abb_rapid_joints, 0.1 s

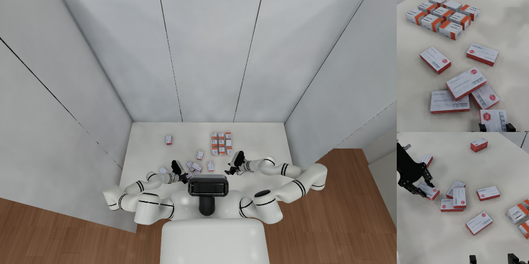R joints 29 55 -142 -118 -107 -33 173, 290 -149 158, 26 48 -84, 88 -47 0, 48. L joints -12 -82 141 104 129 34 -168, 272 114 51, 29 -50 -82, -86 -51 0, 31. Camera -159 16 1396, 50 2 -87, -1 -100 -2
T_ROB_R: MoveAbsJ [29.5,55.0,-142.0,-117.9,-107.4,-33.3,173.2], vmax, fine, tool0;
T_ROB_R: g_MoveTo 48.4;
T_ROB_L: MoveAbsJ [-12.3,-82.3,140.6,104.0,129.3,33.8,-167.9], vmax, fine, tool0;
T_ROB_L: g_MoveTo 30.9;

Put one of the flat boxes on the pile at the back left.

T_ROB_R: g_MoveTo 49.7;
T_ROB_L: MoveAbsJ [-11.5,-82.8,135.9,105.1,132.1,37.0,-173.3], vmax, fine, tool0;
T_ROB_L: g_MoveTo 20.2;
